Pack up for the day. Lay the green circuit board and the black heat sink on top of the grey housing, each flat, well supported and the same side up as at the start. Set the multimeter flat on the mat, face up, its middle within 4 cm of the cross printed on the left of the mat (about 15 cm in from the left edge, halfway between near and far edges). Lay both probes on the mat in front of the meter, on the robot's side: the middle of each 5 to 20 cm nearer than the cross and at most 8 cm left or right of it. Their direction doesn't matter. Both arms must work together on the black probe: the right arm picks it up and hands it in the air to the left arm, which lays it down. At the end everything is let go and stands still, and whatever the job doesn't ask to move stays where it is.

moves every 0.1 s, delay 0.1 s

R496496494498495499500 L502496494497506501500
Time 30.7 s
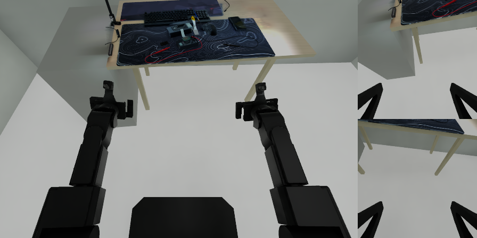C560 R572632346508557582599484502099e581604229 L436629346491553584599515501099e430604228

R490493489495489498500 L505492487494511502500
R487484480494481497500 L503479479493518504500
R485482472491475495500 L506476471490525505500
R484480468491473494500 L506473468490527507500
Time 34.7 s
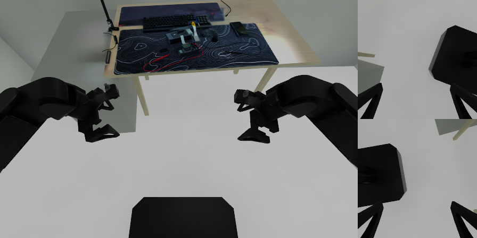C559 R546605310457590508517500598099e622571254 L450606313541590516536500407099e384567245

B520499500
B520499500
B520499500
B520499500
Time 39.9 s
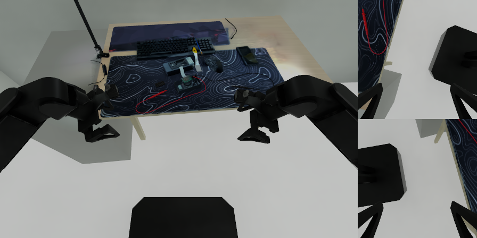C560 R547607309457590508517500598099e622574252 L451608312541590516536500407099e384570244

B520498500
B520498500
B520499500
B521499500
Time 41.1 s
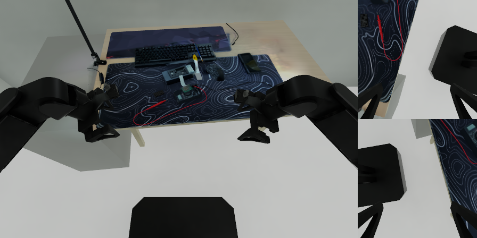C560 R547606308457590508517500598099e622573252 L451607311541590516536500407099e384569243

B520499500
B520499500
B520499500
B521499500
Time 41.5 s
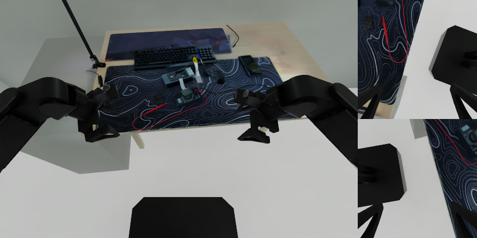C560 R546609309457590508517500598099e621575252 L450609311541590516536500407099e384571243

B521498500
B521498500
B520498500
B520499500
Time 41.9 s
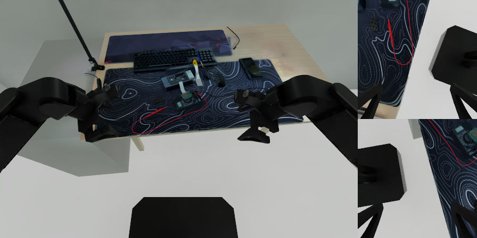C559 R546608311457590507517500599099e622574255 L450608313541590516536500407099e384570245

B520499500
B520499500
B520499499
B520499500
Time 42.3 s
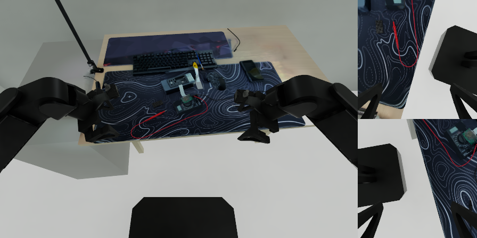C559 R550608307457590508518500598099e625574251 L454608310541590516536500407099e387570242

B520498500
B520498500
B520498500
B521499500
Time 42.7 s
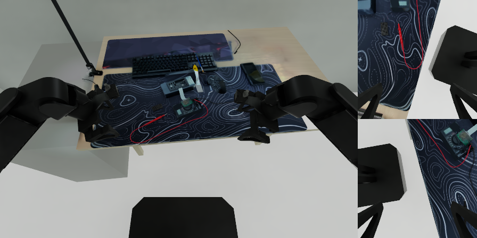C560 R546607310457590507517500599099e622574254 L450608312541590516536500407099e384569243

B521499500
B521499500
B520499500
B520499500
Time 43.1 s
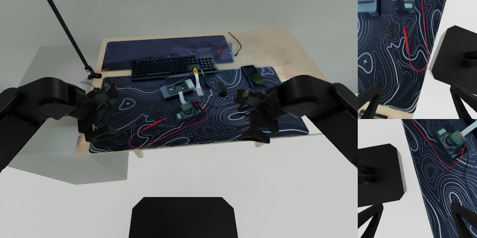C559 R546607310457590507517500599099e621574254 L449608312541590516536500407099e383570244

B520499500
B520498500
B520498500
B520498500
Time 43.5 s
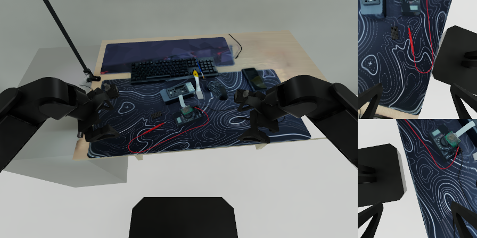C560 R543607307457590508518500598099e618574251 L447608310541590516536500407099e380570242

B520498500
B520499500
B520499500
B520499500
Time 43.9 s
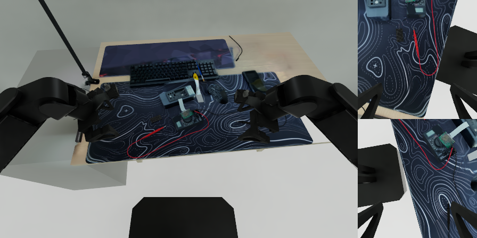C560 R547608310457590508518500598099e622574253 L451608313541590515535500406099e384570246

B521499500
B521499500
B521499500
B520498500
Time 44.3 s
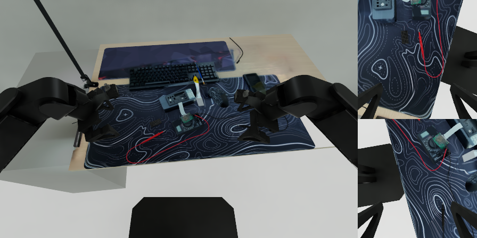C559 R551607315457590508517500598099e627574259 L455608318541590516536500407099e389569250

B520498500
B520498500
B520499500
B520499500
